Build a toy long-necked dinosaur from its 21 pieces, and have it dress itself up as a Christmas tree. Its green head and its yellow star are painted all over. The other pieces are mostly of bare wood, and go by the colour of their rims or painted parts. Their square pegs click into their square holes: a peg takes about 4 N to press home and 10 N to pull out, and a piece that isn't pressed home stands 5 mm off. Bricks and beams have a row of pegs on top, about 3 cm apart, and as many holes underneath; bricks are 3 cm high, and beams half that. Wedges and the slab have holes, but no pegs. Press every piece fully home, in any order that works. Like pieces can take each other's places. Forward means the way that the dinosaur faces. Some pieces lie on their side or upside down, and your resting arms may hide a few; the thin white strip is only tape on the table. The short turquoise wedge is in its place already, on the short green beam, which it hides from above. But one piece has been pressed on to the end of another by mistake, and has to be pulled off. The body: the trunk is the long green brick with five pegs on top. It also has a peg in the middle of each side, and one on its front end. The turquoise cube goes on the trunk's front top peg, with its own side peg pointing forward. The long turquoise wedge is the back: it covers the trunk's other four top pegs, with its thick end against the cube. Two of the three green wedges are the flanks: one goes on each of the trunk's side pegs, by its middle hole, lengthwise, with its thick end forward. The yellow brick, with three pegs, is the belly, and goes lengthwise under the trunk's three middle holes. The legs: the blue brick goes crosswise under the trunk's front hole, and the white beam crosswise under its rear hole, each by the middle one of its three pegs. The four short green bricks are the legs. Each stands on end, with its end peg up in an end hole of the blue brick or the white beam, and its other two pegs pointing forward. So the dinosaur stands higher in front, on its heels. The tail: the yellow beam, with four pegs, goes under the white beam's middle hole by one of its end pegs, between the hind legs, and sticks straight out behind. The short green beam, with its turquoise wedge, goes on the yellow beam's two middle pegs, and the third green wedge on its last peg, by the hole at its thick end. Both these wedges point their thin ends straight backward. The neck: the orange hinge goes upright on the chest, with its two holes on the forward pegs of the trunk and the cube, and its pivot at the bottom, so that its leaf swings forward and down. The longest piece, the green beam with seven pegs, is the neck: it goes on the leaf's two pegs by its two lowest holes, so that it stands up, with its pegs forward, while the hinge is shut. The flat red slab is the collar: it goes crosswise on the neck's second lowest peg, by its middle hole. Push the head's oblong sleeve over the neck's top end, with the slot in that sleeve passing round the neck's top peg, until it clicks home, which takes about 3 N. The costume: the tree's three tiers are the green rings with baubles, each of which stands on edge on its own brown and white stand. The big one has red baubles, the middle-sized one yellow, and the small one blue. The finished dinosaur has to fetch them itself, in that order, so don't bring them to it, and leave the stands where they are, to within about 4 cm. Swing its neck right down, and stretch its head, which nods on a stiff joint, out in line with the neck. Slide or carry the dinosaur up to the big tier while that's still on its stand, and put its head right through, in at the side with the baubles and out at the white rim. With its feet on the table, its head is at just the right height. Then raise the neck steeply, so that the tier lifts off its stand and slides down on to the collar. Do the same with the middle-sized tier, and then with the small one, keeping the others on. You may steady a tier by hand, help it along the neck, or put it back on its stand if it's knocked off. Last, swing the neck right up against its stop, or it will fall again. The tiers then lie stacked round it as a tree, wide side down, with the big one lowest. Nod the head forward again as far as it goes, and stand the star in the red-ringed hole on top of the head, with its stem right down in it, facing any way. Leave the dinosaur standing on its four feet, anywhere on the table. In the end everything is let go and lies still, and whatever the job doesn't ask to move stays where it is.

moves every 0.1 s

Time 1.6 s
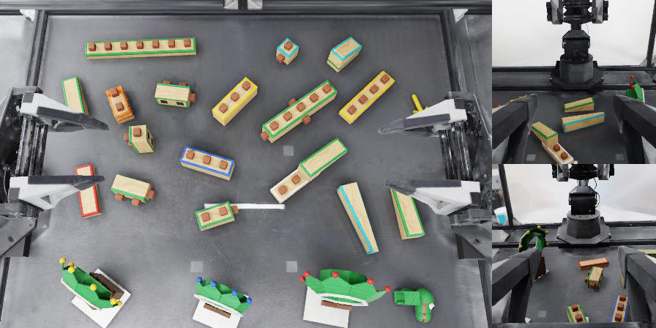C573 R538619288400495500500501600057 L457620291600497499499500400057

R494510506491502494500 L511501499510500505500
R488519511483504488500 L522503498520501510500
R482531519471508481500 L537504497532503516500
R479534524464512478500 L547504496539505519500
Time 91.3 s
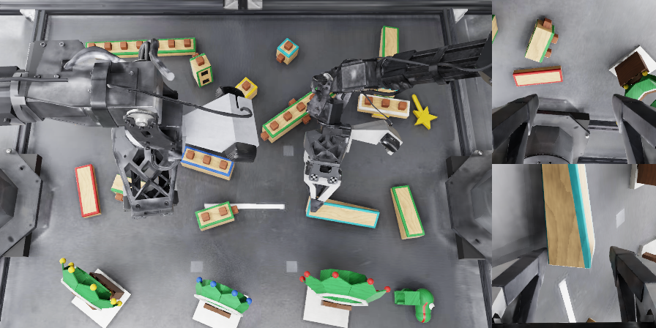C573 R530693290488565425487424437045 L467641289482598493514495401056

R500467522501501501512
R497458520500501502512
R494442514500501502507
R494431510
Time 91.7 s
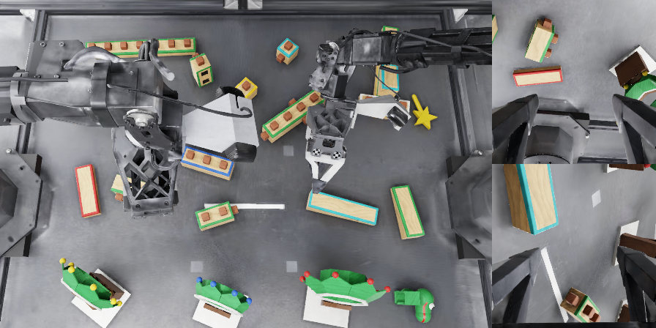C573 R528678295487564424486423438056 L467641289482598493514495401056

R499425504502498504500
R504424501504495506500
R512435494509486513500
R518446488512477519500
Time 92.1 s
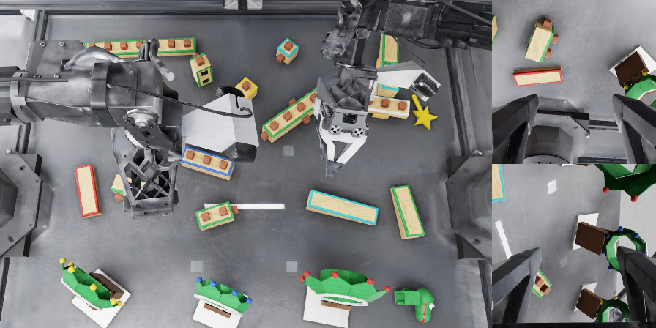C573 R530655294489567427500426432056 L467641289482598493514495401056

R522466484516467525500
R523480484517462528500
R522492487517459529500
R522499488516457528500
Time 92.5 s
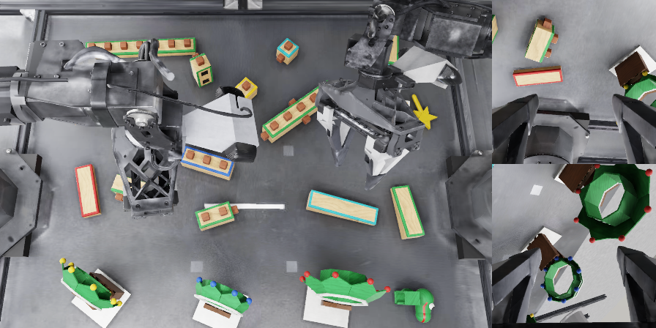C573 R538648289496578438556450433056 L467641289482598493514495401056

R522502491516456526500
R522503493515456525500
R521503495515456523500
R520503497515455523500
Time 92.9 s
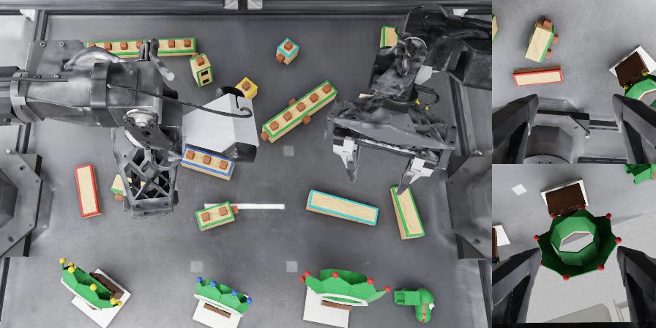C573 R545649286501588453594484471056 L467641289482598493514495401056

R519502498514453522500
R518502500514452520500
R516501501514452519500
R515502502514452518500
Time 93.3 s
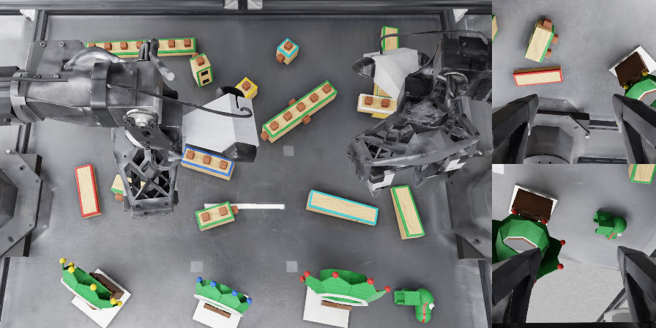C573 R551649285501595469595509531056 L467641289482598493514495401056

R514501504514451517500 L510509500500499502500
R513501505515451515500 L520517500499498505500
R512500506515451514500 L532530500499496508500
R511499506515451513500 L538539501499495510500
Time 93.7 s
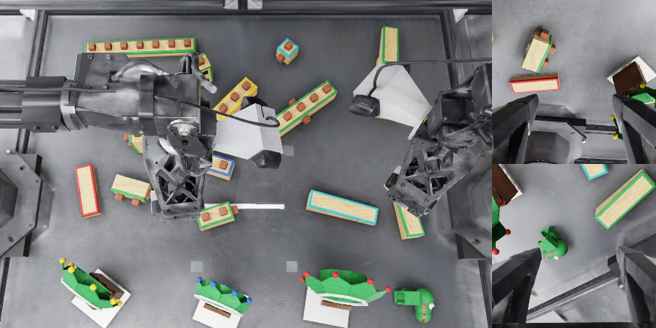C573 R556648286497599485556514582056 L474648288475597492517496401056

R509498507514455511500 L540547501499494511500
R507499506514459509500 L539552502499494511500
R504500505511469507500 L535555503499494511500
R502501504509477505500 L530557504499494511500
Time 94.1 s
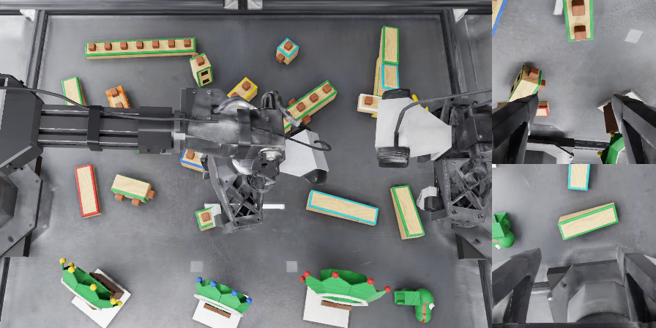C573 R559647287491600496512505599056 L487667288463592490523498403056

R500501504505487502500 L524553505499494510500
R499502503503494501500 L518547504499494509500
R499502502 L512534504500496506500
R499502502 L509524504500497504500
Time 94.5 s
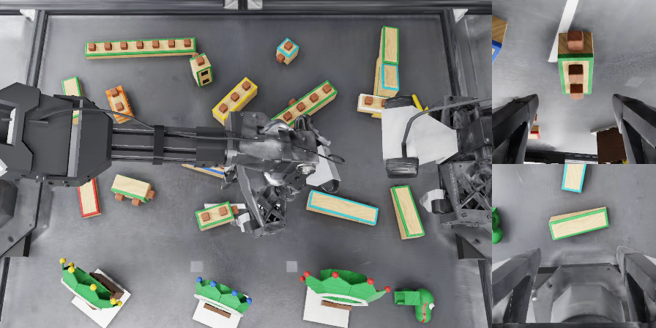C573 R559647287490599498505502600056 L493684288454588487527500404056

R498502501 L505511503500498502500
R498502502 L503503503
R499502501 L502497503
R499502500 L501497503
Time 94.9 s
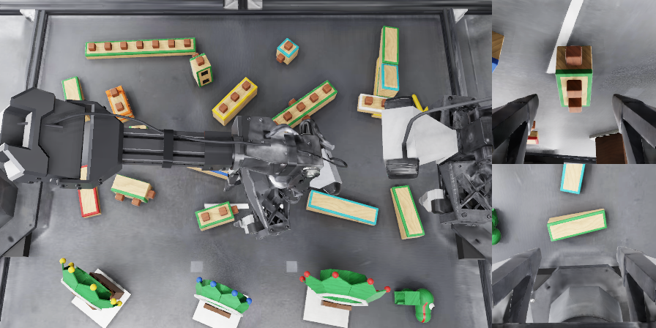C573 R559647288489599499504501600056 L494686288453587487528501404056

L501497504
L501497504
L501497503
L500498502
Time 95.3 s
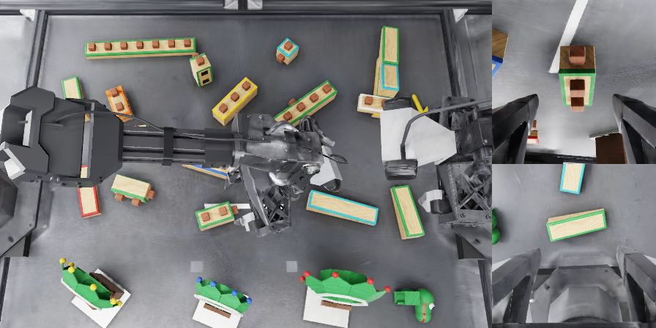C573 R559647288490599499504501600056 L494686289453587487529501404056

L500498500
hold
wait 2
L497508497499499499490
L494517495498498498490
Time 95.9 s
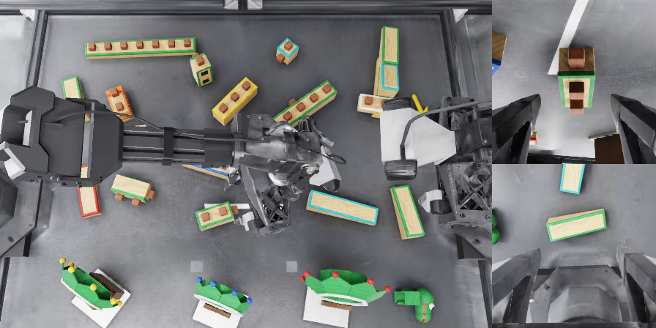C573 R559647288490599499504501600056 L493688288453587486529500404050

L490523494499498499494
L488522495
L488517496
L490513495
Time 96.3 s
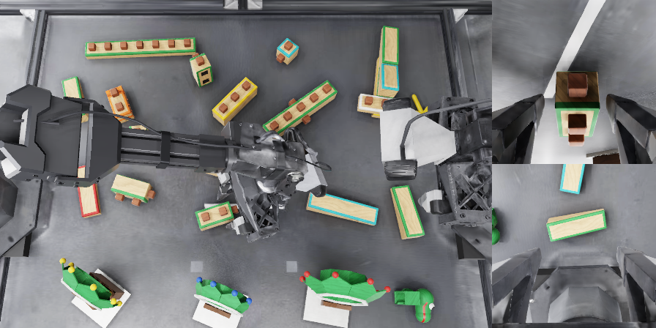C573 R559648288490599499504501600056 L490696287453587484531500405047

L494506497
L497500497
L498497497500501499492
L498496497500501499492
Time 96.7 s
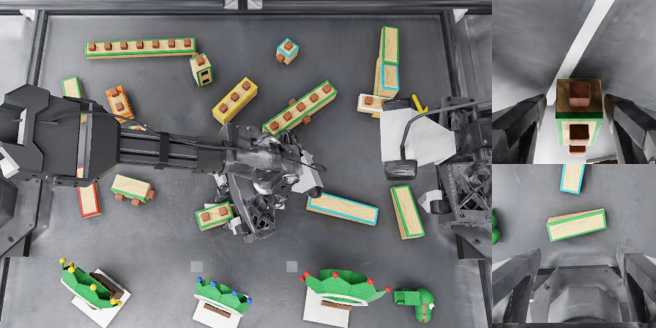C573 R559648288490599499504501600056 L489698287454587484532500405042

L499496497
L499496497
L499498497
L499499498
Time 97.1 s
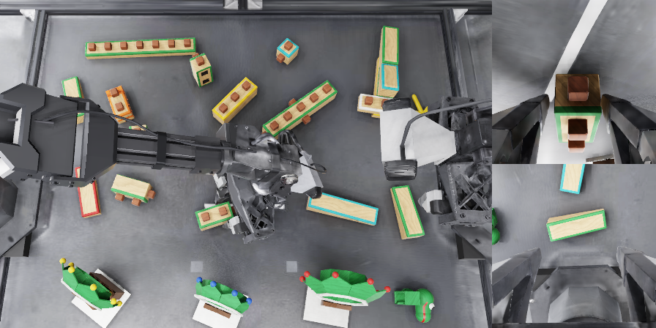C573 R559648288490599499504501600056 L488697287454588484532500405040

L499500498500501500460
L499500500500501500460
L500500500500500500470
L500500500499500500470
L500499500499500500470
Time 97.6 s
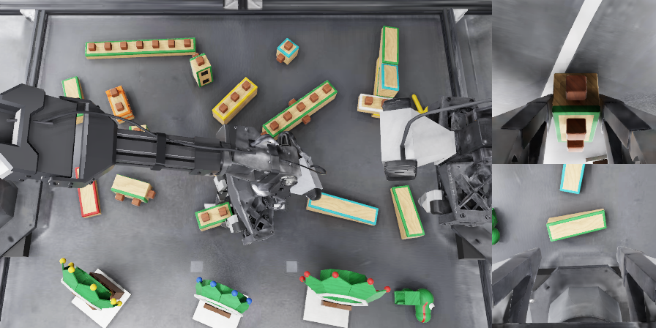C573 R559648288490599499504501600056 L488697286454588484531499405031

L499485501
L497471501
L491452502
L485441502
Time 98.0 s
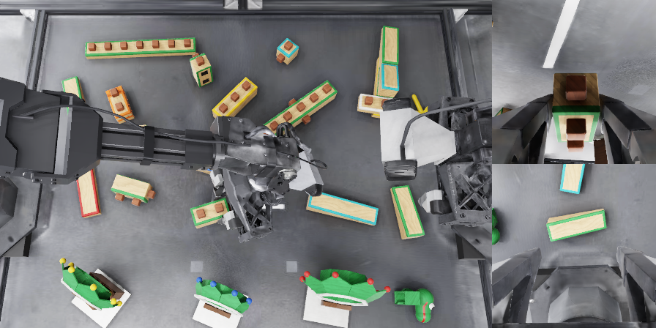C573 R559648288490599499504501600056 L486686286454588484530499405031

L482445503501499500490
L481453504
L485471511508495499490
L489483517515493498490
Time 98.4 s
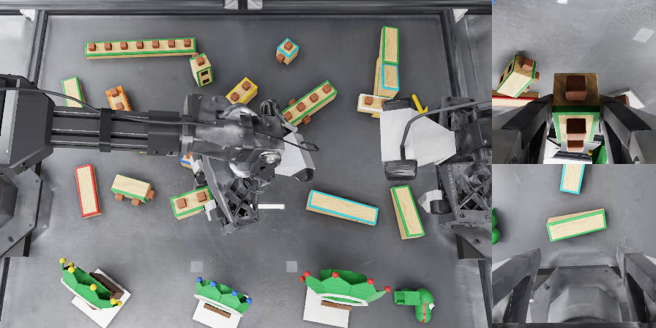C573 R559648288490599499504501600056 L481670288456589488533503406031

L498498530526488493490
L504508539533486490490
L514512549539486482490
L519511556543487477490
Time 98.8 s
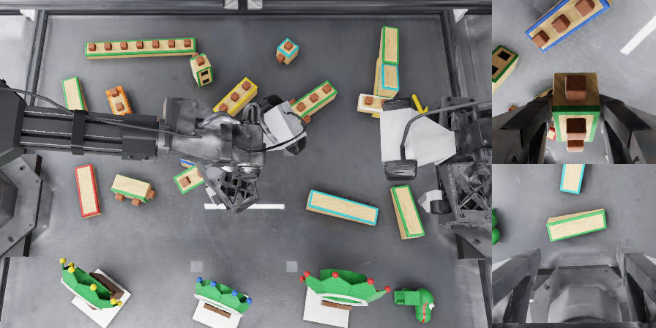C573 R559648288490599499504501600056 L483672302471594520552532421031

L530503555541490471490
L536497552538494469490
L550491543532499466490
L561489537529503464490
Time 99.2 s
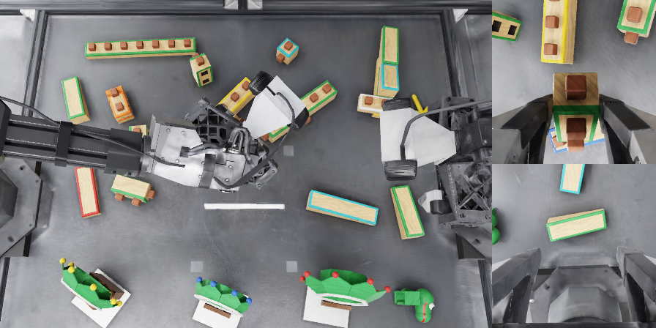C573 R559648288490599499504501600056 L497670319506582557574535443031

L571488525523508463490
L575492515518511466490
L570497502512514471490
L567499494509516474490
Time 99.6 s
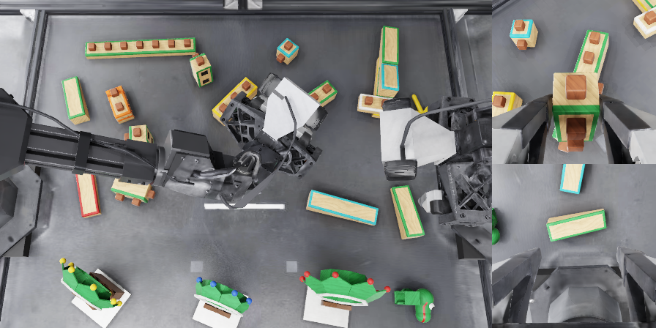C573 R559648288490599499504501600056 L520665323544559568579511439031

L559508489506515481490
L552517489504513487490
L544534494502509493490
L539545500502505496490
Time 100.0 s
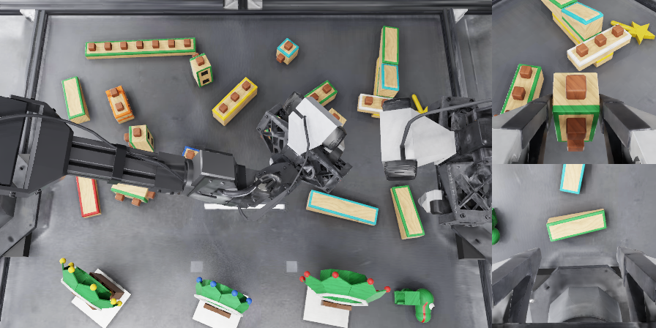C573 R559648288490599499504501600056 L537671319561549562571500429031

L529548504502502499490
L521545506
L512534507
L507527506
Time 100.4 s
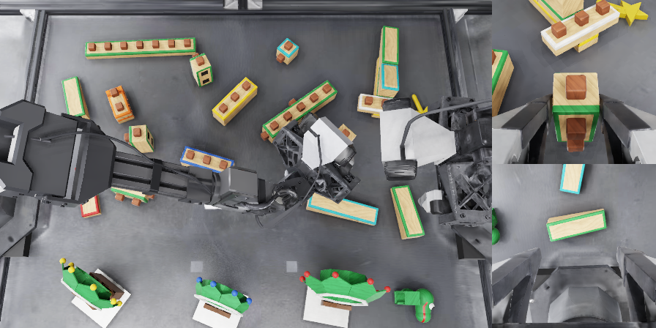C573 R559648288490599499504501600056 L543684318563548561569500428031

L503519507
L502515507
L502510507501500500514
L502509507501500501511
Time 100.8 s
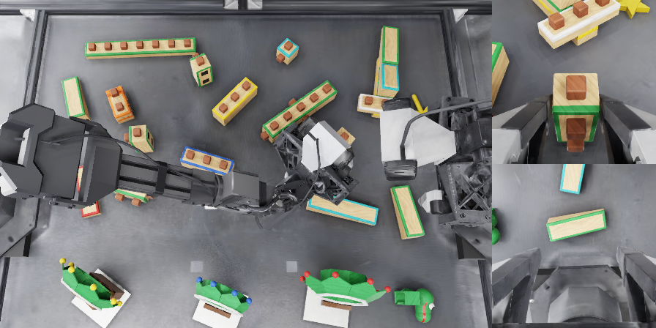C573 R559648288490599499504501600056 L543687318563548561569500428036

L501507507501499501509
L501507507
L501507507
L501506507
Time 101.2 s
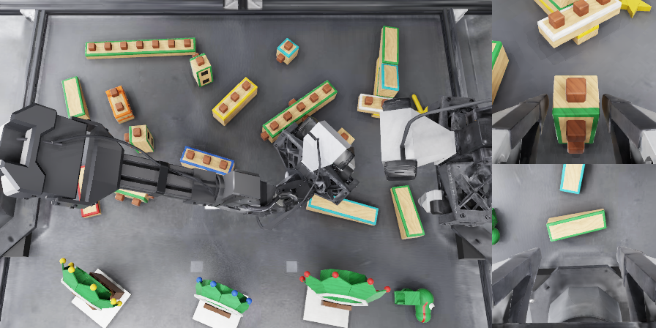C573 R559648288490599499504501600056 L544688319563548561569500428041

L492499498
L483489486
L474475473500500500516
L472459460500501498516
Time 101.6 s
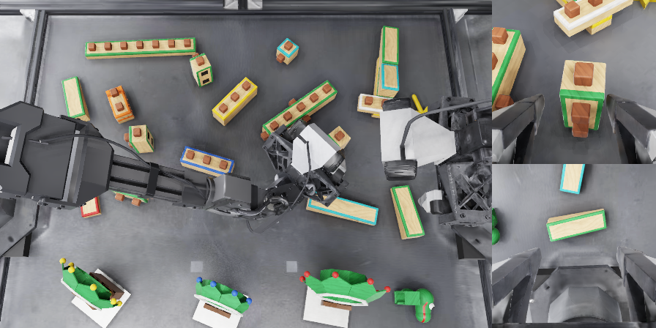C573 R559648288490599499504501600056 L537686316561549563571503429051

L470452454500502497509
L467453455
L466459466500501500500
L466467476500500502500
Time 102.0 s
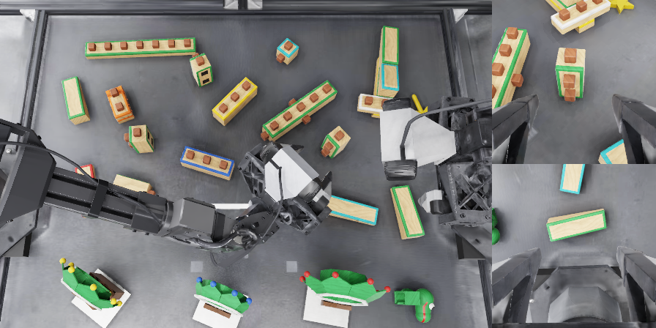C573 R559648288490599499504501600056 L527671303562548562570502429056

L459475492503498509500
L452479505505496515500
L443484516506495523500
L435489522506495529500
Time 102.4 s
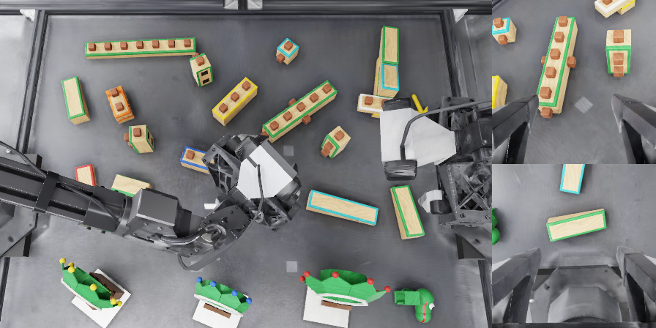C573 R559648288490599499504501600056 L510664306549555568569523432056

L430495522503497533500
L426498521500497535500
L425503515496499537500
L426506508493502538500
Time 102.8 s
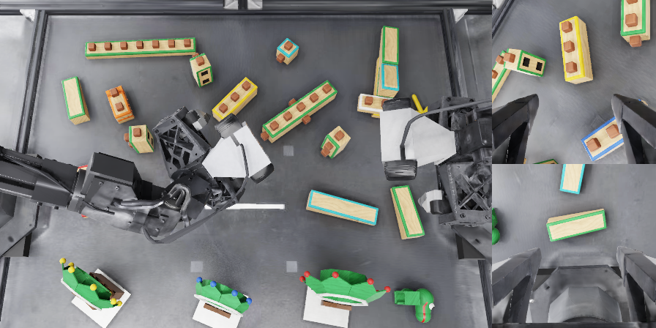C573 R559648288490599499504501600056 L486662313520569569552552432056

L437514499489505537500
L447521493486507535500
L458530486482509535500
L464537480479511536500
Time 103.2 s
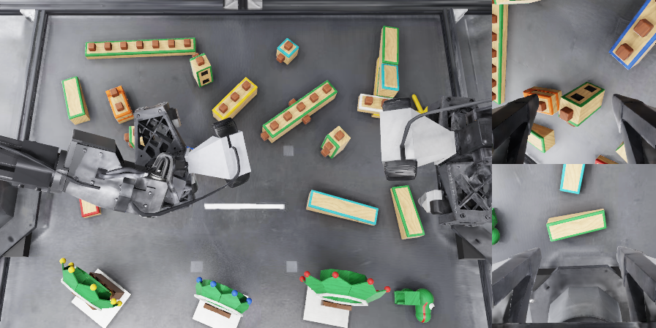C573 R559648288490599499504501600056 L469668311493583555517556419056

L469540474474514536500
L472540469470516536500
L478533468469515530500
L481528468469513525500
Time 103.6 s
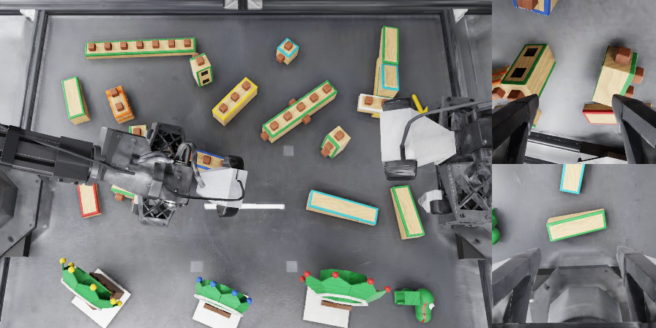C573 R559648288490599499504501600056 L459680301465589530479523405056

L487520474476509518500
L491514480481506512500
L494509488490503507500
L496506494495500504500
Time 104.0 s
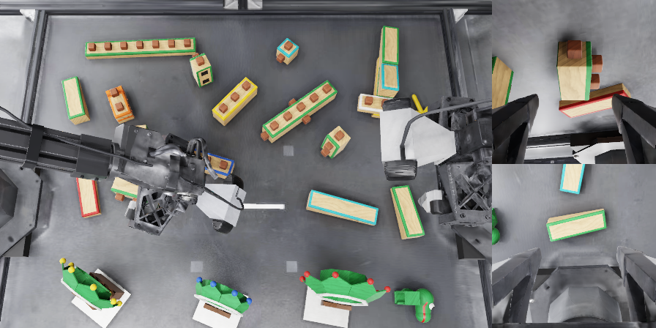C573 R559648288490599499504501600056 L456683296455588516470501405056

L498505497
L499505498
L499504499
L499504498
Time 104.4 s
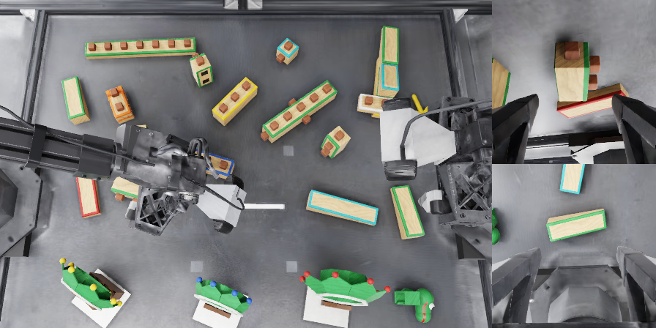C573 R559648288490599499504501600056 L456684295454588515470500405056

L499502499
L499502499
hold
hold
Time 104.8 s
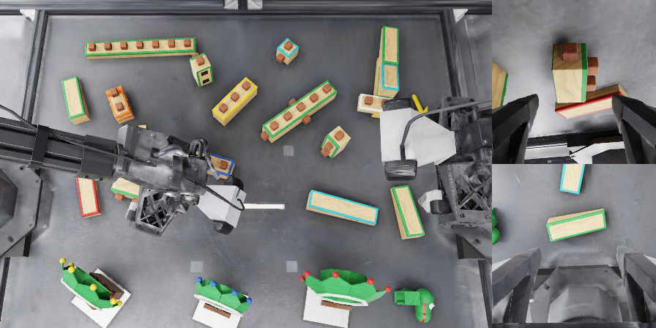C573 R559648288490599499504501600056 L456684295453587514470499405056

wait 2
L497508500
L494516500501499500500
L490521501
L488522501
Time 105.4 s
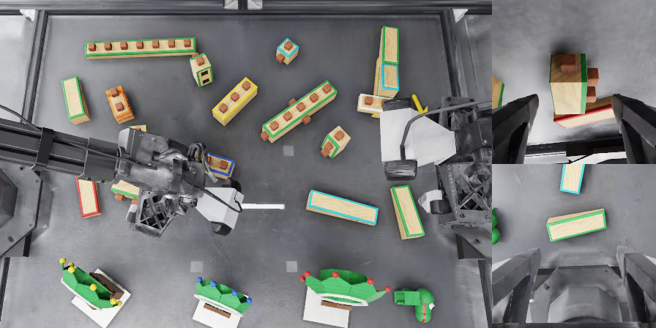C573 R559648288490599499504501600056 L455689295454588514470500405056

L487521502
L487521503
L487519503
L487518503
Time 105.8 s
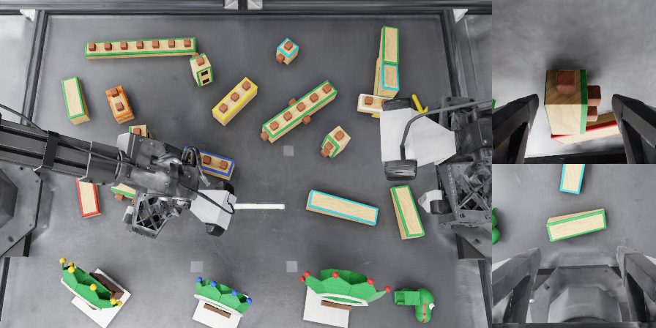C573 R559648288490599499504501600056 L452695296454588514470500404056

L490512502
L493506502
L494503501501499501495
L495502501501499501495
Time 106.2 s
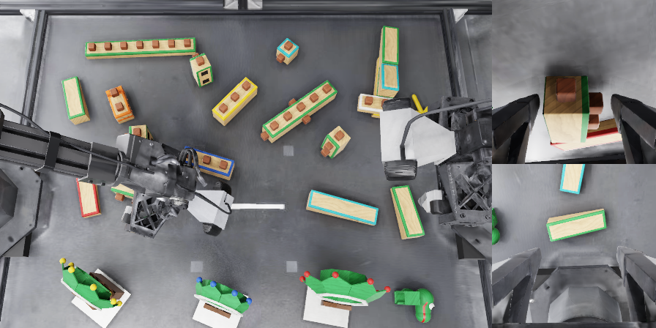C573 R559648288490599499504501600056 L451697296454588514471500404054

L495502500
L495502501
L496501501
L498501500
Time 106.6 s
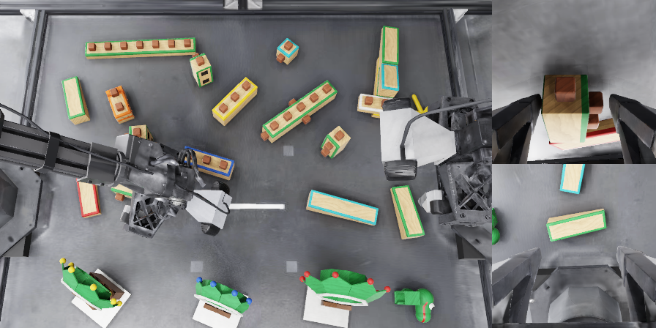C573 R559648288490599499504501600056 L450697296453587514471500404052

L499500500500500500460
L499500500500500500460
L500500500500500500460
L500500500500500500460
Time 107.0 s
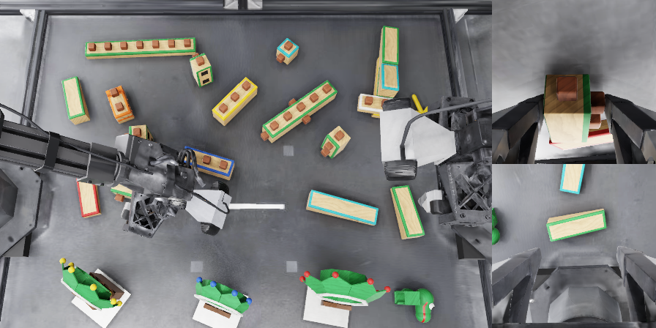C573 R559648288490599499504501600056 L450698296453587514471500404043

L500500499500500500460
L500485500
L502471500
L504450500
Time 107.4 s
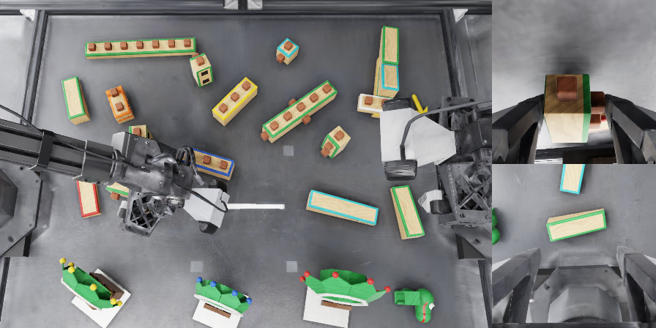C573 R559648288490599499504501600056 L449693296451586515472500404043

L508436500
L509437501500501497490
L507443501501501496490
L512458507504499492490
